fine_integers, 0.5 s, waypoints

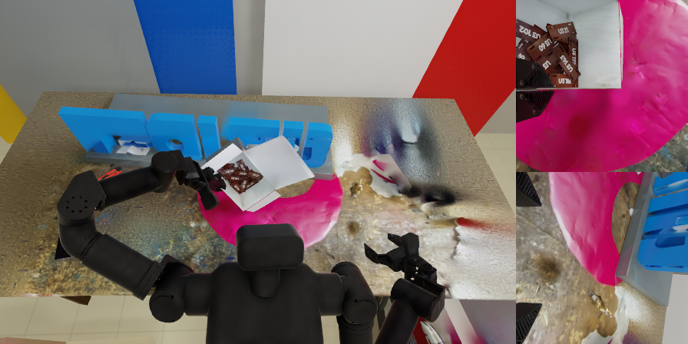R 266 -444 160, 75 31 -59, 38 -93 -1, 103. L 452 154 231, 31 -35 -89, -37 82 -45, 2. Camera -156 29 1258, 55 -2 -83, 0 -100 2
26600,-44398,16013,-25998,-5081,-13197,10300,45202,15404,23130,-6396,27740,-6135,229

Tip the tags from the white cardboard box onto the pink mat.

26600,-44398,16013,-25998,-5081,-13197,10300,46760,12948,22510,-3799,26556,-5247,0
